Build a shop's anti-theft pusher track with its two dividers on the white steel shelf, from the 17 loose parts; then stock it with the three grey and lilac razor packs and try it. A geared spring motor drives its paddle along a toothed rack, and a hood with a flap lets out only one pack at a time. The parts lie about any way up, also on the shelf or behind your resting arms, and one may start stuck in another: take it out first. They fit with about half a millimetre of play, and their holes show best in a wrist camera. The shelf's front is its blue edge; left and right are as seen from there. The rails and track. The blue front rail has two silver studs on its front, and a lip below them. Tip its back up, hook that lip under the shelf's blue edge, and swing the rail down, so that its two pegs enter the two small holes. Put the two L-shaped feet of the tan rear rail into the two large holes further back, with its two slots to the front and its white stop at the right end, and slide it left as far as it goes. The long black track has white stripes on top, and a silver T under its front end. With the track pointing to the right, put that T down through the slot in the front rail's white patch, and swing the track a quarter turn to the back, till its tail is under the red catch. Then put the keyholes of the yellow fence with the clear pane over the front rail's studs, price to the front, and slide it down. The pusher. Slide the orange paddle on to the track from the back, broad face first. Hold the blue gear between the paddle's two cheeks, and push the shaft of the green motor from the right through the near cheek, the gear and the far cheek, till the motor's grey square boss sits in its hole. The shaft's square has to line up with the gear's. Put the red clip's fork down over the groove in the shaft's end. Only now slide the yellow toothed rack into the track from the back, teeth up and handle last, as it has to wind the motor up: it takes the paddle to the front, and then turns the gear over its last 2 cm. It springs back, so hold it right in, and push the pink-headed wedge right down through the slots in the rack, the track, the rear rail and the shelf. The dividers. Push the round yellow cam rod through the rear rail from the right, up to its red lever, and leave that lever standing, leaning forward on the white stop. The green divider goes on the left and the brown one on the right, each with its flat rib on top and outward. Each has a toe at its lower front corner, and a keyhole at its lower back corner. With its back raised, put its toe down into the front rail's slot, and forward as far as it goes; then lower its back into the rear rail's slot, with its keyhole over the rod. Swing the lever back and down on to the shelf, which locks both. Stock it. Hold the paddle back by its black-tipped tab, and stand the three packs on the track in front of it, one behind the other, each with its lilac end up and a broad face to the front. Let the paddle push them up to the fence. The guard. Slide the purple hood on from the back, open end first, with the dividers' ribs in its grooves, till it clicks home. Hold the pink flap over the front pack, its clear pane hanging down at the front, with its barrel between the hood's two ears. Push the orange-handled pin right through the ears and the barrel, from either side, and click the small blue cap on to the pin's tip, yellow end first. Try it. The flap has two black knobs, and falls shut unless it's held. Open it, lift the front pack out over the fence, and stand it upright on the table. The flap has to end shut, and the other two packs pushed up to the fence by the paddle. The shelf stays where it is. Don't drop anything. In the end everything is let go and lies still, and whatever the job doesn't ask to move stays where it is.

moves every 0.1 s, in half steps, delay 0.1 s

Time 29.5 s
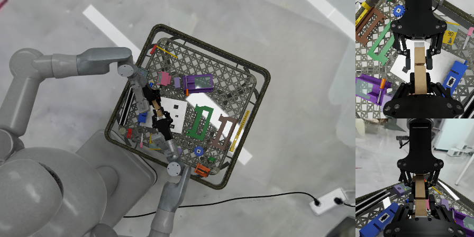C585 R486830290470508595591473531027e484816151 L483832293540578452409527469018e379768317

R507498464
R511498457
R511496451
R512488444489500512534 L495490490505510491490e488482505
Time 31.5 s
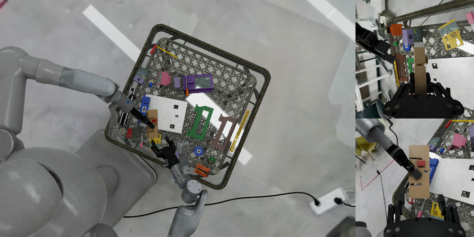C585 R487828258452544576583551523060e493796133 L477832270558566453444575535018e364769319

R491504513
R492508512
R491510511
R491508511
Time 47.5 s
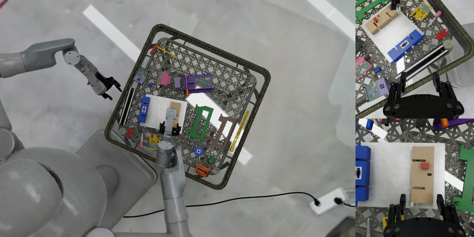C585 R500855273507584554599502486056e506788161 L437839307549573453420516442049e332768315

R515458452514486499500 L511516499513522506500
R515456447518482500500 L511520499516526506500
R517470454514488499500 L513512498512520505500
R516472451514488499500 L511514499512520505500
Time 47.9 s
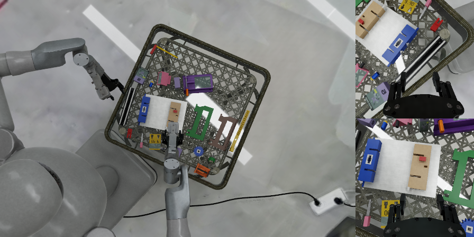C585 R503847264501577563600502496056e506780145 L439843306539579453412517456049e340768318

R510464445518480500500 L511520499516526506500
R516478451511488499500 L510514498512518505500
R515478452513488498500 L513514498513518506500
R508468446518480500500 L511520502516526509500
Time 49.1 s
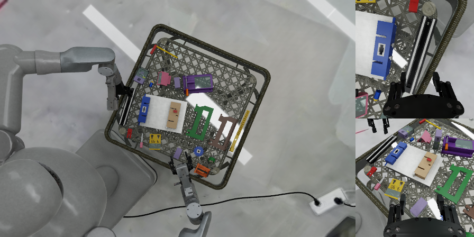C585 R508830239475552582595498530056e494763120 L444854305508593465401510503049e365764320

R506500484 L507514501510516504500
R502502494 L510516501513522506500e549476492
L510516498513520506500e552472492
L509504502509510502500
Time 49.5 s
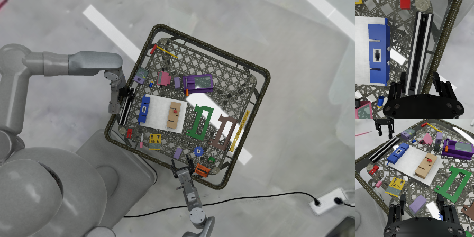C585 R509830237474551582595498531056e494762119 L445858305501596472401505516049e372763319

L506504502506510502500
L507508504507512504500
L508512499509514505500e539480489
L507514498509514505500e540478487
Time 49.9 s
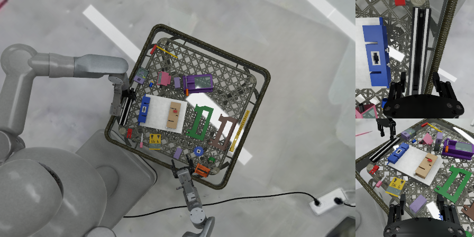C585 R509830237474551582595498531056e494762119 L446859305497597476403502523049e377761318

L507506504509512502500
L506502502506506500500
hold
hold
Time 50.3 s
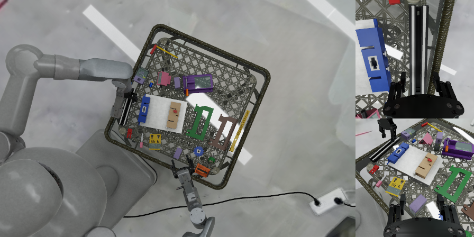C585 R509830237474551582595498531056e494762119 L446861305494598480404500529049e382759316

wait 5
L498514499
L500528497
L497526495
L497522495
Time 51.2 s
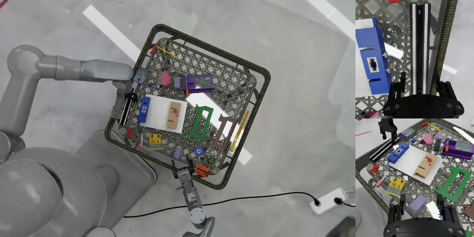C585 R509830237474551582595498531056e494762119 L447863305494598481404500529049e382759316

L498520496e515498495
L497518497e515496495
L497512500
L500512500
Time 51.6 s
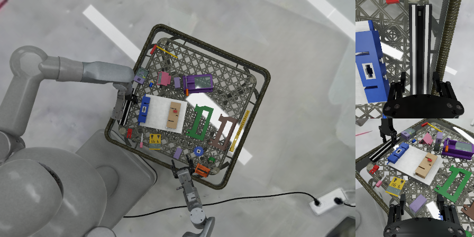C585 R509830237474551582595498531056e494762119 L447867304494598481404500529049e384760315

L498514499
L497512497
L497510497
L498510499
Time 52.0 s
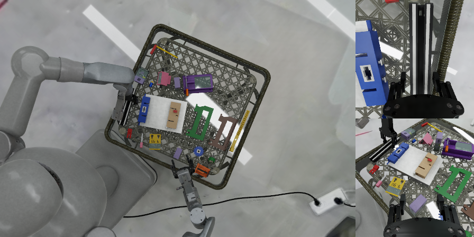C585 R509830237474551582595498531056e494762119 L446869303494598481404500529049e385761315

L498508499499500502460
L498504499499500502460
L497502500499500502463
L497502500500500500465
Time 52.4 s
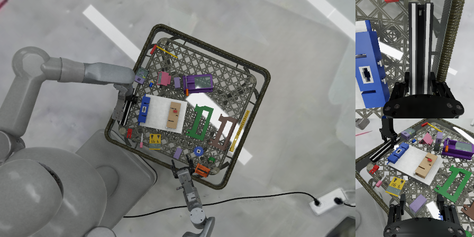C585 R509830237474551582595498531056e494762119 L447870303494598480404500529036e385761315

L498502499500500500465
L498502499500500500465
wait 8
L498474499
L498448499
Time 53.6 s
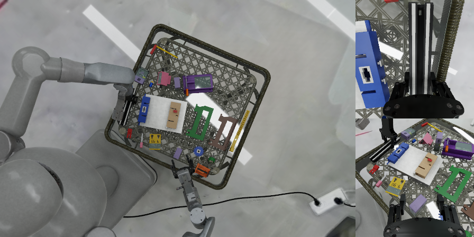C585 R509830237474551582595498531056e494762119 L446869303494598480404500529036e385760315

L516426485500498500490
L532418467498494499490
L541434453497496497490
L542452452497496500490
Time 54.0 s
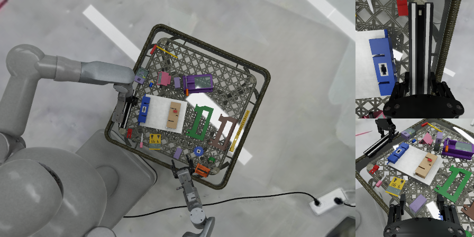C585 R509830237474551582595498531056e494762119 L449856298494598479404499526036e385754315

L534466455497496500490e533472481
L539478452498494499490e538474478
L538490456500494500490
L535496454497496500490
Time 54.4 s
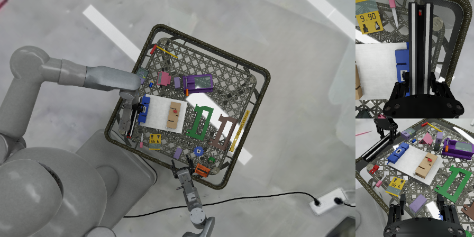C585 R509830237474551582595498531056e494762119 L458850287494597477402500522036e391750311

L522496472
L513512482
L511522488e522502487
L509526487e522502487
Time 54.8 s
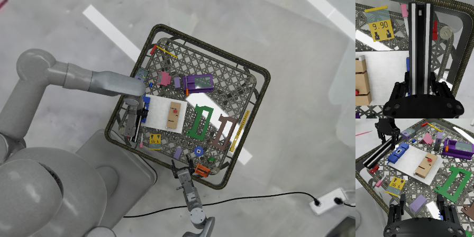C585 R509830237474551582595498531056e494762119 L461852283495597476402500521036e395751309

L507518492500498500490
L507514492
L504514493
L504512495
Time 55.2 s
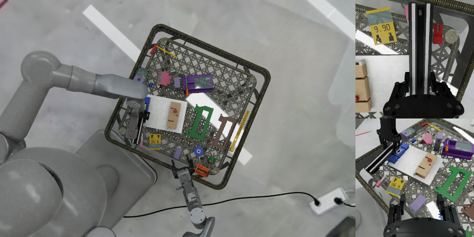C585 R509830237474551582595498531056e494762119 L462855281495597476402500520036e398752308

L503512497
L501514498
L500512500
L500508500
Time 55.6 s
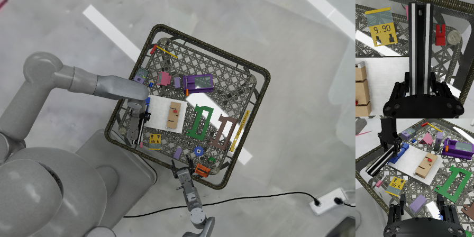C585 R509830237474551582595498531056e494762119 L463858281495597476402500520036e399753307

hold
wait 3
L500504500
L499506502497498500490
L499508502
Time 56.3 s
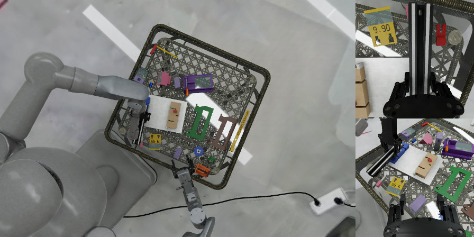C585 R509830237474551582595498532056e494762119 L463859281495597475402500520036e399754307

L500506503
L500506500
L500506500
L500508500
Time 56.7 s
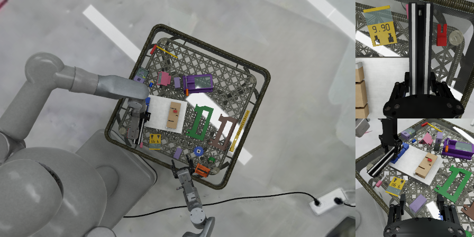C585 R509830237474551582595498532056e494762119 L463860281496597474402500519036e399755307

L500508500
L500506500
L500506500
L500508500
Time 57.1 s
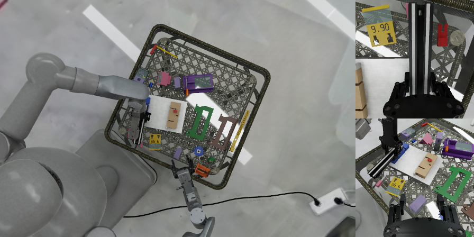C585 R509830237474551582595498532056e494762119 L463861281496597474402500519036e399756307

L498508499
L500504500
hold
hold
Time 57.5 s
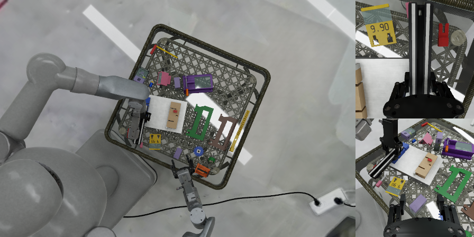C585 R509830237474551582595498532056e494762119 L463862281496597474402501519036e399756307

L500500500
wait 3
L507500498500484500490
L515500498500468500490
L517498499497462500490
L517498499496462499490
L517498499498462499490
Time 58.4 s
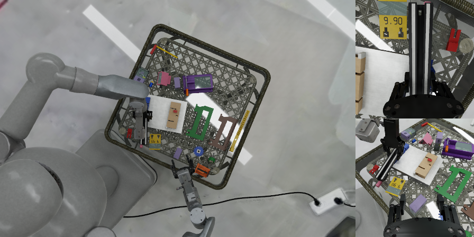C585 R509830237474551582595498532056e494762119 L466862281501596474400500497036e398757308

L517500502498462499490
L510500501498478499490
L508500499500480500490
L513500501500472500490
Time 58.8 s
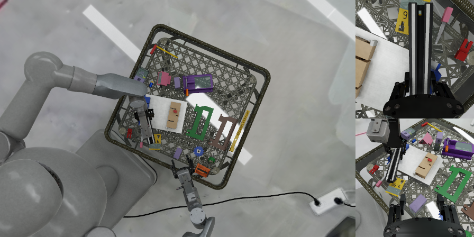C585 R509830237474551582595498532056e494762119 L469862282507596474403500475036e396758309

L510498501498476499490e488516508
L511498502498476499490e486518509
L513500503498470499490
L510500501498476499490
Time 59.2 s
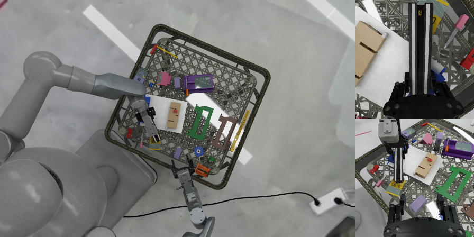C585 R509830237474551582595498532056e494762119 L471862282512596476410500456036e395760310

L504500498500490500490
L501500498
hold
hold
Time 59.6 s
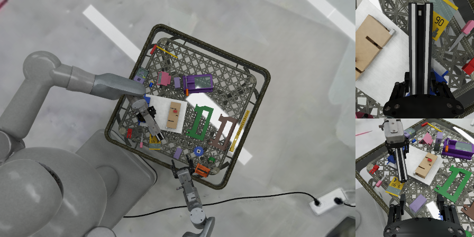C585 R509830237474551582595498532056e494762119 L472862283514596477414501450036e394761311

hold
L506498500498488499490
L510498504498474499490
L507498504498480499490
L507500504500480500490
L510500506500472500490
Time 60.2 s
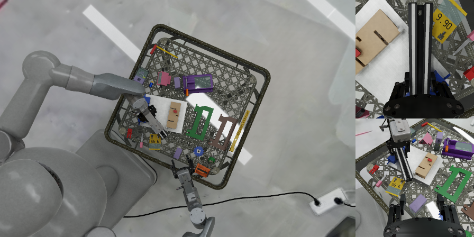C585 R509830237474551582595498532056e494762119 L473862284517596480423501436036e393763311

L507498504498482499490
L507498504498482499490
L509500508500472500490
L507500504500480500490
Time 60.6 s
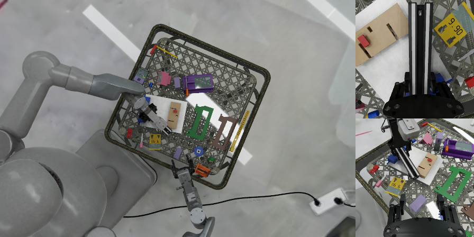C585 R509830237474551582595498532056e494762119 L475862286521596483435500424036e391766312

L506498505498480499490
L509498508498472499490
L506498505498482499490
L506500505500482500490
